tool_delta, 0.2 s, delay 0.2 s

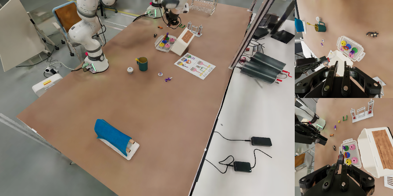R 168 627 1216, -14 86 48, 72 42 -55, 13. L 154 618 1345, 13 82 -56, 8 55 83, 25. Camera 858, -2 81 59, 100 3 0

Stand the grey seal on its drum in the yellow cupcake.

R450508558477481492487 L511528522496511472499
